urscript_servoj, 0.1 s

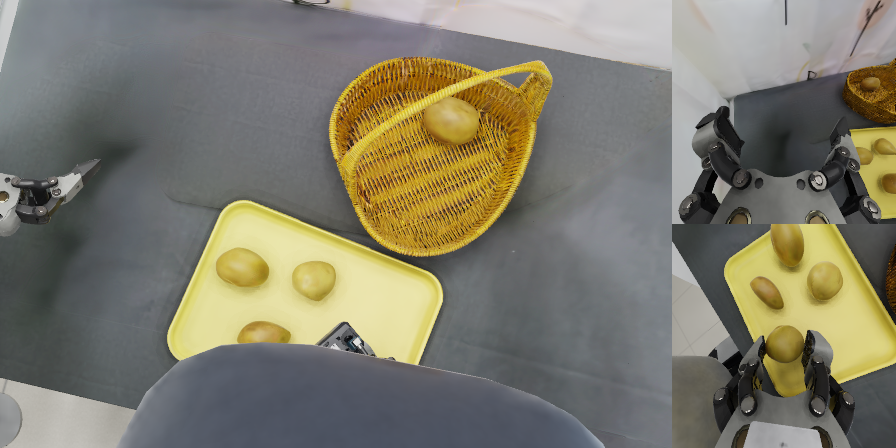R joints -114 -70 59 -124 -84 -17 46, 181 17 60, 30 63 -71, 80 -57 -17, 53. L joints 118 -86 -123 -125 64 -38 -21, 350 357 229, 93 -23 -28, -24 -97 0, 121. Camera 191 13 1034, 16 4 -99, 23 -97 0
servoj([-1.9982, -1.2189, 1.0239, -2.1632, -1.4653, -0.3005, 0.8078]) # right
rq_move(144) # right
servoj([2.0571, -1.4965, -2.1465, -2.1759, 1.1097, -0.6702, -0.3721]) # left
rq_move(0) # left

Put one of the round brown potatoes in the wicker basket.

servoj([-2.0201, -1.2086, 1.0315, -2.2472, -1.4436, -0.3009, 0.8379]) # right
rq_move(230) # right
